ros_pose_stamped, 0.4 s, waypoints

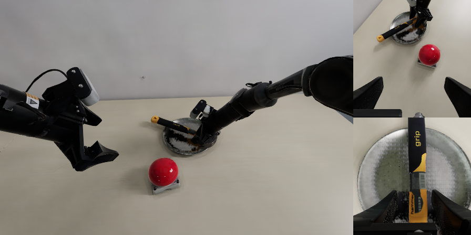R 419 -90 29, 27 50 -83, 86 -50 -2, 54. L 233 147 229, 43 -39 -81, -83 -53 -18, 98. Camera -13 -13 477, 77 0 -64, -2 -100 -3
right_pose: {position: {x: 0.4188, y: -0.0899, z: 0.0293}, orientation: {x: -0.830, y: -0.473, z: -0.250, w: 0.157}}
right_gripper: {position: 0.0540}
left_pose: {position: {x: 0.2326, y: 0.1469, z: 0.2294}, orientation: {x: 0.822, y: -0.479, z: 0.301, w: 0.064}}
left_gripper: {position: 0.0985}

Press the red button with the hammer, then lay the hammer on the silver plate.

right_pose: {position: {x: 0.4225, y: -0.0919, z: 0.0670}, orientation: {x: -0.828, y: -0.471, z: -0.258, w: 0.159}}
right_gripper: {position: 0.0564}
left_pose: {position: {x: 0.2325, y: 0.1469, z: 0.2294}, orientation: {x: 0.822, y: -0.479, z: 0.301, w: 0.063}}
left_gripper: {position: 0.0996}
